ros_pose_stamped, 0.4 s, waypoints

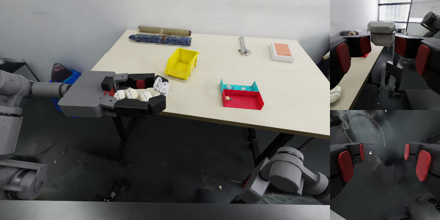R 359 -362 332, 0 0 -100, -73 68 0, 106. L 494 9 898, -6 -100 0, -100 6 1, 36. Base. Camera 138 0 1221, 67 2 -74, 2 -100 -1
right_pose: {position: {x: 0.3594, y: -0.3618, z: 0.3315}, orientation: {x: -0.399, y: 0.917, z: -0.001, w: 0.001}}
right_gripper: {position: 0.1060}
left_pose: {position: {x: 0.4942, y: 0.0092, z: 0.8981}, orientation: {x: 0.487, y: -0.514, z: 0.482, w: 0.515}}
left_gripper: {position: 0.0360}
base: {forward: 0.0000, left: 0.0000, turn_left: 0.000}

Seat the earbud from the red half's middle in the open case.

right_pose: {position: {x: 0.3606, y: -0.3598, z: 0.3212}, orientation: {x: -0.399, y: 0.917, z: 0.000, w: 0.003}}
left_pose: {position: {x: 0.4941, y: 0.0091, z: 0.8957}, orientation: {x: 0.487, y: -0.514, z: 0.482, w: 0.515}}
left_gripper: {position: 0.0260}
base: {forward: 0.0003, left: 0.0001, turn_left: 0.000}
